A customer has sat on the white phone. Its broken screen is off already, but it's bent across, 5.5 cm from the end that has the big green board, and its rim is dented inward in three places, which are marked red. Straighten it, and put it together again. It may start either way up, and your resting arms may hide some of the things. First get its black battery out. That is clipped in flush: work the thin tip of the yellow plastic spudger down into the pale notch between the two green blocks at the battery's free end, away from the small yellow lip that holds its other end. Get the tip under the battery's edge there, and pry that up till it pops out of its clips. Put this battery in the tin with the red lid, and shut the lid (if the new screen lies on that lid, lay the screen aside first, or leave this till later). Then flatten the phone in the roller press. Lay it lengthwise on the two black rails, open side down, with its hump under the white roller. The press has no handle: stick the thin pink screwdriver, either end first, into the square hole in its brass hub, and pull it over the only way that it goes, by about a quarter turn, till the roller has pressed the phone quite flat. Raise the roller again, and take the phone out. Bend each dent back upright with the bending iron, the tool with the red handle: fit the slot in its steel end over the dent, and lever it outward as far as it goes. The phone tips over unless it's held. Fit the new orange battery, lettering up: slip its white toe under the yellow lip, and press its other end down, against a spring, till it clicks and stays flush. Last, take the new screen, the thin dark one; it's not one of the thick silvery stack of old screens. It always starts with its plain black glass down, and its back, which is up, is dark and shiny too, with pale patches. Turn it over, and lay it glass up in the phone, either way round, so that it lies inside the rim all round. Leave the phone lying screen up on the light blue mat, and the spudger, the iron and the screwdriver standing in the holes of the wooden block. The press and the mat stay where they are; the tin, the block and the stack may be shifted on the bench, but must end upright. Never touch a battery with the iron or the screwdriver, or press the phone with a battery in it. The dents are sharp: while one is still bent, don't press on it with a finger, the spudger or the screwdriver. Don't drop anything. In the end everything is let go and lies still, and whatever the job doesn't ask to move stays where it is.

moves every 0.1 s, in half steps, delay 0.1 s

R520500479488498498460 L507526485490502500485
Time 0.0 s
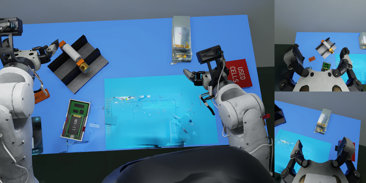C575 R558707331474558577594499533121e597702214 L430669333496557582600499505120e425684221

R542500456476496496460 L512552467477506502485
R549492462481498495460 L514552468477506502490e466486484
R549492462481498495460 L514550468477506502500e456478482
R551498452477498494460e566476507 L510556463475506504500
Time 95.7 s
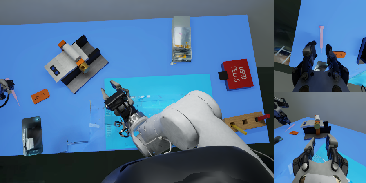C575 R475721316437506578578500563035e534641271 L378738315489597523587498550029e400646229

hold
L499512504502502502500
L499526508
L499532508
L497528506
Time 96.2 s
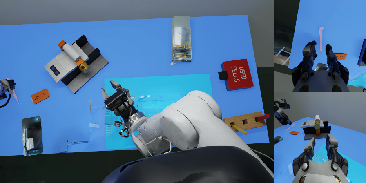C575 R475721316437506578578500563035e534641271 L378740316488596524587499549029e402647231

L495522503
L498514502
L498512502
L499512504502500500500
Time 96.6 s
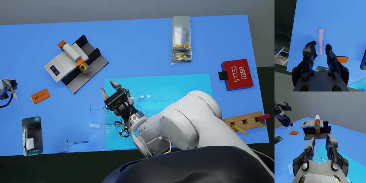C575 R475721316437506578578500563035e534641271 L378744317488596524587499549029e404649233

L500516502
L500516502
L499512504
L498506502502500500472
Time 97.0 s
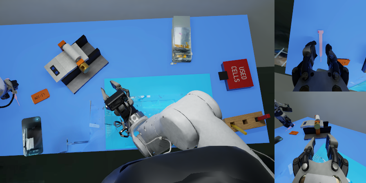C575 R475721316437506578578500563035e534641271 L378747318487596524587499549029e405651234

L500504500502500500472
L500502498500500500484
L500502498500500500492
L500502500500500500492
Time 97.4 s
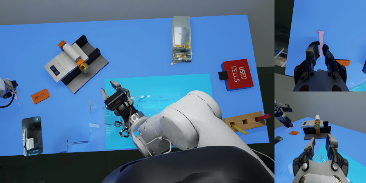C575 R475721316437506578578500563035e534641271 L377747318487596525587499549009e405651234

L502502500500500500492
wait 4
L505480497
L507458495500502500492
L527458484502516500492
L547470474502528502492
L563486462500534502492
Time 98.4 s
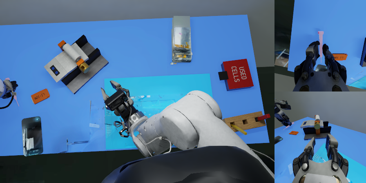C575 R475721316437506578578500563035e534641271 L381741315489596526591499542009e401647229

L565490464502534502492
L545494473500524502492
L545496471500524502492
L554496467500532502492
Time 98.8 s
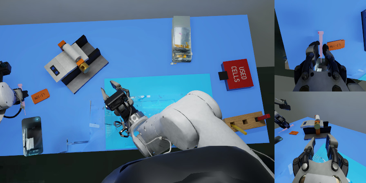C575 R475721316437506578578500563035e534641271 L393740309493596528597501523009e395643221

L543498473500524500492
L543498473500524500492
L550498466500532500492
L541500473500524500492
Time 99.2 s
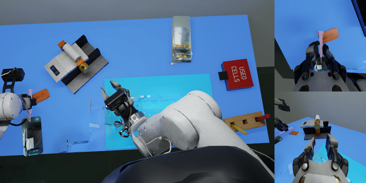C575 R475721316437506578578500563035e534641271 L402740303498596529600501503009e393642216

L539500474500522500492e493502481
L552500468500530500492
L545502473500522498492
L543502475500522500492
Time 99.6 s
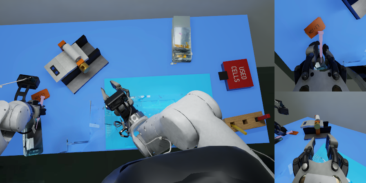C575 R475721316437506578578500563035e534641271 L412740297503596529599501485009e392641212

L552504468498528500492
L549504472498524498492
L545504473500522500492
L547504472500524500492
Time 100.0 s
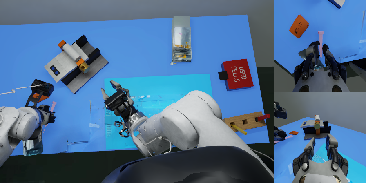C575 R475721316437506578578500563035e534641271 L421741292508596527595501468009e391641211

L551504472498522498492
L527502484498512498492
L520506487498510498492
L520510487500512500492
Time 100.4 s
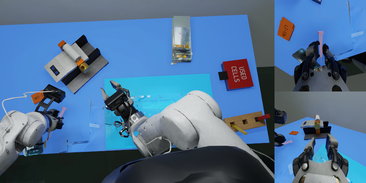C575 R475721316437506578578500563035e534641271 L429741288513596525590499456009e391641210

L522512488500512500492
L520510489500508500492
L511504494
L505508497
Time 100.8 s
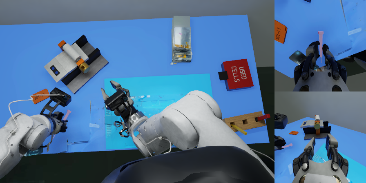C575 R475721316437506578578500563035e534641271 L433743285514596524587499451009e391642210

L502512500500502500492
L500516500
L498516502
L498512500
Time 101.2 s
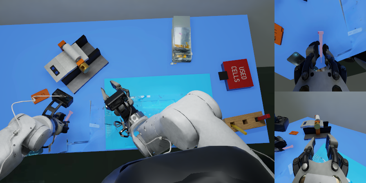C575 R475721316437506578578500563035e534641271 L434746285515596524587499450009e392642211

L498506500500500500522
L500502502500500500522
L498500502500500500518
hold
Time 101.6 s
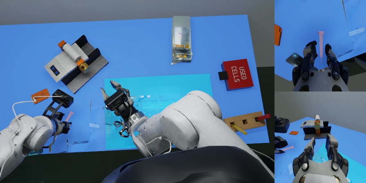C575 R475721316437506578578500563035e534641271 L434747285515596524587499450028e392643211

hold
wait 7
L499466508502502500500
L496432513502504500500
L485420552510512500540
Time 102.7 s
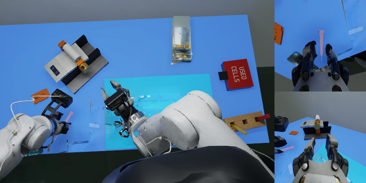C575 R475721316437506578578500563035e534641271 L433743285515596523586499449030e392642211

L476424583516518501540
L475448587512516500540
L483466578508514499540
L485476575506514499531
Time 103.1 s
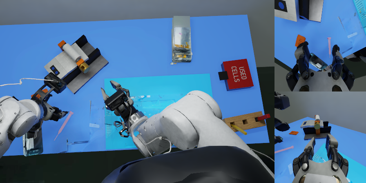C575 R475721316437506578578500563035e534641271 L430731299519594528580502439080e392638213

L489482551504508499517
L491484551504506499505
L492486561503512496500
L490482573505512497500e525518545
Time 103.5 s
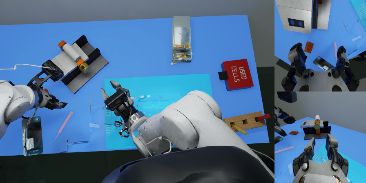C575 R475721316437506578578500563035e534641271 L428728310523593528574502433104e394639220

L489486555504506499500e519516532
L491494541500506498500
L490500537498508498500
L491496539501506496500
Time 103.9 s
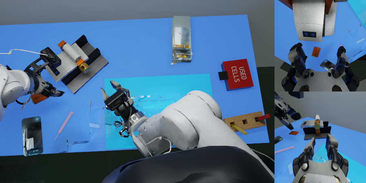C575 R475721316437506578578500563035e534641271 L426726320526592528570502428104e398641227

L492496533501504496500
L493496527500504498500
L494496521
L497496518500504498500
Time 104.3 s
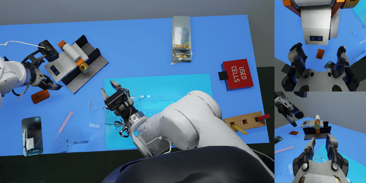C575 R475721316437506578578500563035e534641271 L424726325529592526567500426104e402642233

L497496518
L497496520
L497496518500502500500
L500498512
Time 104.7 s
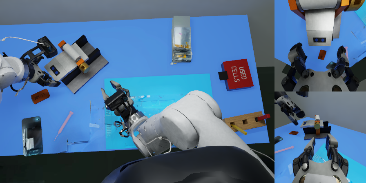C575 R475721316437506578578500563035e534641271 L423726328531592525566499425104e404643236

L501498508
hold
hold
hold
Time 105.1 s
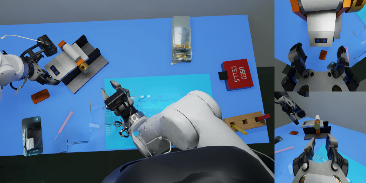C575 R475721316437506578578500563035e534641271 L423725329531592525565499424104e405643237

L504510503
L504522503
L504530501500502498500
L504532499
L502522498498500500460
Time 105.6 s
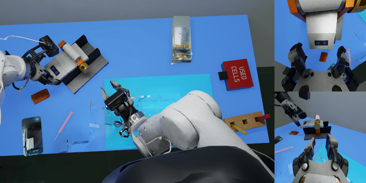C575 R475721316437506578578500563035e534641271 L424729330532591526565499424104e406645238

L503510496498500502460
L500504498500500502460
L500502498500500500460
L500502498500500500460
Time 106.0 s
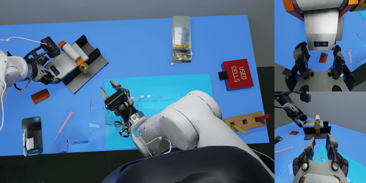C575 R475721316437506578578500563035e534641271 L424730330531591526565499424081e407645239

L500504498500500500460
L508502503500498500490
L515500509500494500490
L520500512500492500490
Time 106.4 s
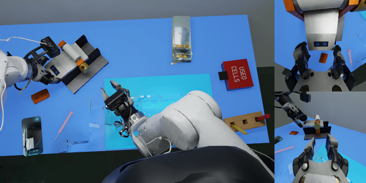C575 R475721316437506578578500563035e534641271 L424730331531591526566499425081e407645239

L525500510500494500490
L526500513500496500490
L528502513500496498490
L526502515
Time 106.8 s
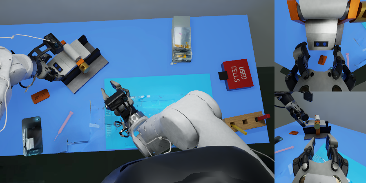C575 R475721316437506578578500563035e534641271 L428730333530591528569500428081e409646240

L520502516
L517502517
L516502515
L512502510
